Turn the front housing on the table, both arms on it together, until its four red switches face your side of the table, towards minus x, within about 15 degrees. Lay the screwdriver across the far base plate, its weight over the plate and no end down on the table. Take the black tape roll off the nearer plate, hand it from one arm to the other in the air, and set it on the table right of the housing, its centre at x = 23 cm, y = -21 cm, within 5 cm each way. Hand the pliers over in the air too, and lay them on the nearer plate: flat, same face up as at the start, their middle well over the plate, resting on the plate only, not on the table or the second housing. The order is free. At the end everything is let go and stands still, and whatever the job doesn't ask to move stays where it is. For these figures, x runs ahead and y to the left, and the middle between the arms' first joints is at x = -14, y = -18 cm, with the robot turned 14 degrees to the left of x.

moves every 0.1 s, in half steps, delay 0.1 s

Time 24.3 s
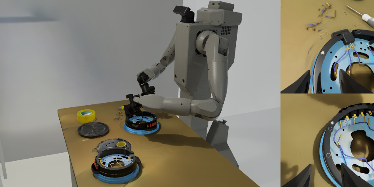C520 R521689708531575442411502455042e542661840 L481691681478568570595499530042e601660625

R510518471515454513500e419486440 L473504510492528501500e434482503
R500508474509472509500e446492456 L480494506496510502500
R490496481500490506500 L496496502
R487492489
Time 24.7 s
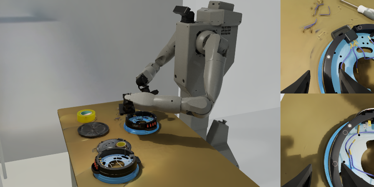C520 R524692705539581457424503436042e531659833 L477691683490572569599500515042e589657625

R498498494
R498500496
R498498496
R498498496
hold
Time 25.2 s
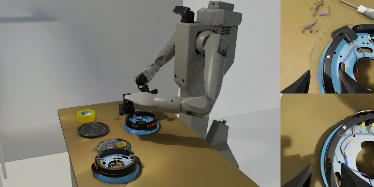C520 R523692704538581456424501436042e530659832 L477691683490572569599500515042e589657625

hold
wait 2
R500508498 L498508504
R500516498 L497516508
R502532498502500502500 L495534516
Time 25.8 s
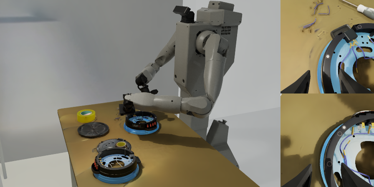C520 R522692704538581456424501435042e531659832 L477692683490572569599500515042e589657625

R506544496 L494548519
R509546493 L496550524
R507542493 L498546522
R506528496 L495532514
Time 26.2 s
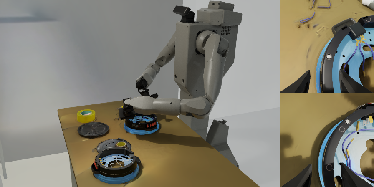C520 R523700704537582456424500435042e532661831 L477701685490572568599499515042e589659628

R504518498 L495520508
R502508498 L497506506
R502504498 L496500504
R502502498500500500466 L496498502502500502466
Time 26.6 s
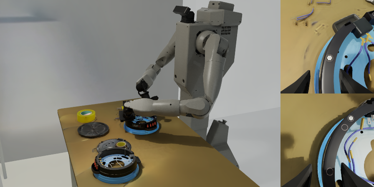C520 R523703703537582457424501436042e533662831 L477705686490572569599499515042e589660630

R502502498500500500466 L496498504502500502466
R502500498500500500480 L496500504500500502480
R505502508 L502502498498502500494
R501504510 L505502494
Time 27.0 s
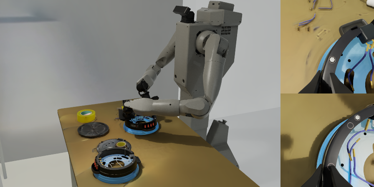C520 R523703701537581455423499436012e534662830 L476704688489571570599501515012e588661630

R501504508 L503502494
R503504508502498498505 L503502494
R499502512502492498500 L505500488498496498504
R495502514502488500500 L507502483498490498500
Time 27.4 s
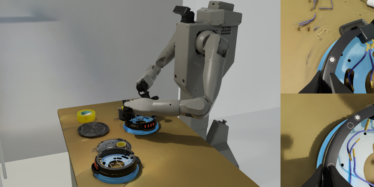C520 R523703702537581455424499435011e533662830 L475704688488571570599501516012e589661630

R488502521502476500500 L510502471500478498500
R484500525502466498500 L513502459500468496500
R476500528502458498500 L516504455500462498500
R470500527502458500500 L520504454500460498500
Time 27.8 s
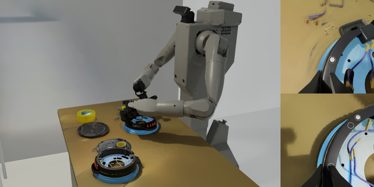C520 R520703706545581463437500422011e528659829 L476704684476571566594501534012e596663630

R466496523500458500500 L522504456500460498500
R466496521500458500500 L525504458500460498500
R465494517500458500500 L529506461502462496500
R465494515502460502500e444464473 L529504461502462498500
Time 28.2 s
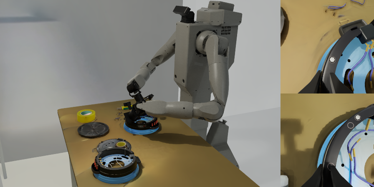C520 R515703711554581478463500407011e520655825 L478704677458571556580501560012e609666631

R465494511502462502500e440458473 L529506467500464498500
R459492511502462502500 L528504472500466498500
R455492510502464502500 L524506476500468498500
R462494505500468502500e451462470 L528508478502470498500e550526550
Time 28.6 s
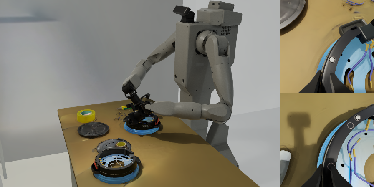C520 R509703713559581493488500401011e511649820 L483704671445571544563501578012e621670636

R468498503500468502500e447452470 L528504480502470498500e549526556
R458494505500466504500e447452466 L527504484502468498500
R454494502500468504500 L525506486502468498500
R460494499502472504500 L525504488502472500500
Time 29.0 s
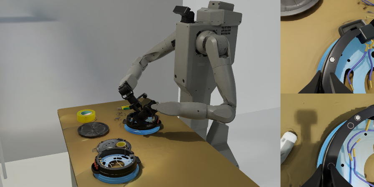C520 R504703713559580505510499400012e503643814 L487704666437571531544500590012e629675646

R474498498502480502500e463462471 L521504492502480498500
R480498498502486502500e460452481 L518506497502488498500
R480494498500492504500 L508504497502494498500
R482494497 L504504500
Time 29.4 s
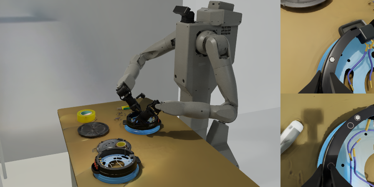C520 R501703713558580513522500402011e498637809 L490704665433571523533501594012e634677654

R488498501 L504504500
R492500501 L504504500
R492500501 L504504500
R492500501 L504504500
R492500501 L504504500
R492500501 L504504500
R494500500500500502525 L504502500500500498525
R494500500500500502525 L504504500500500498525
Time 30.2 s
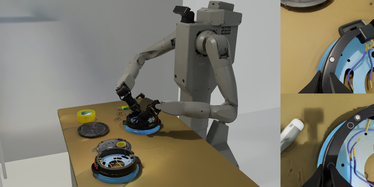C520 R500703714557581514524500403015e497636809 L490704664434571522532500595016e634677655

R502498496498504498516 L500502498500500500517
R513496491496504494500
R513498493 L498498498
R510500495
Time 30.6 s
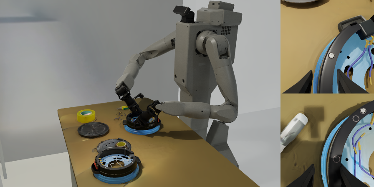C520 R498703714556582514524501403035e497636809 L491705664435572523532499595036e635677655

R506500498
R504492498 L498486500
R502486500 L498478500
R500470504e475456508 L495462488
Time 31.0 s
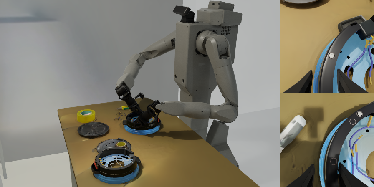C520 R499703714557581513523500403035e496635809 L491705664435572523532499595036e634677654

R499458508500504502500e467440515 L492446475500498498500
R494450523500516504521e474436544 L479446436498494494540
R491450537498528506521 L468452408495492492540
R504476570500540504512 L461466373491488489540
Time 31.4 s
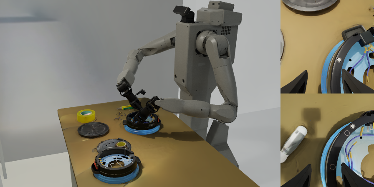C520 R501695715557581509516499401049e493627814 L489696659435573523531497595059e631674647

R520498591502548502500 L461476343490486481522e442358280
R526516598504552502500e547476635 L454478307490482477510e428344287
R526518596504556502500e555474630 L445478270488478473500e419334300
R521522579502552502500e558480614 L440476254486476473500e413332321
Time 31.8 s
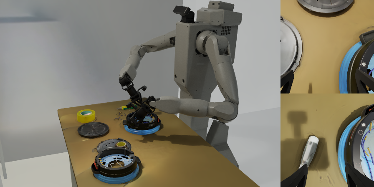C520 R504694728556582492487499401055e498623834 L485695648440577521529497596089e625663626

R518528567502548502500e556488596 L439478248488474473500e409336343
R514534547504530502500 L445492274490476475500e417358372
R510536525504512500500 L453504293490476477500e423378398
R508530499 L461514323491478483500e437400421
